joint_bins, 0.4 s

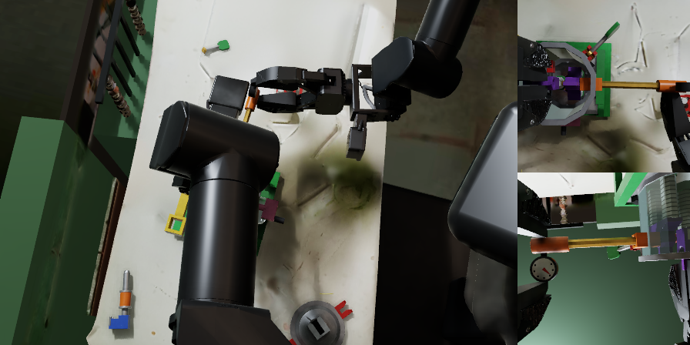R joints 117 -109 -60 -135 1 52 -60, 423 -226 187, 97 24 -2, 4 -5 100, 52. L joints -109 11 -104 -92 74 67 -30, 428 -36 213, -1 -15 -99, -100 -1 1, 5. Camera 304 198 1105, 8 -29 -96, -97 -26 0

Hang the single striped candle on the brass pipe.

128 128 128 128 128 128 128 118 137 129 133 127 120 131 129 0
